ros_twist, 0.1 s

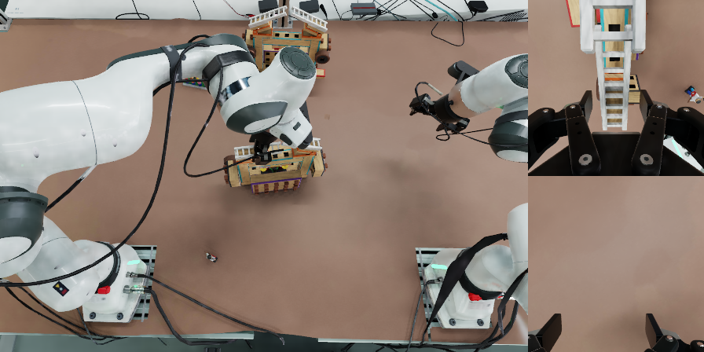R 419 -410 201, 25 5 -97, -49 -86 -17, 88. L 292 91 265, -3 24 -97, -99 -13 0, 55. Camera -49 58 1044, 33 1 -95, 1 -100 -1

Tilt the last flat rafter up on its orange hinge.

right_twist: {linear: {x: 0.000, y: 0.000, z: 0.000}, angular: {x: 0.00, y: 0.00, z: 0.00}}
right_gripper: {position: 0.088}
left_twist: {linear: {x: 0.001, y: 0.005, z: -0.032}, angular: {x: 0.00, y: 0.00, z: 0.00}}
left_gripper: {position: 0.055}
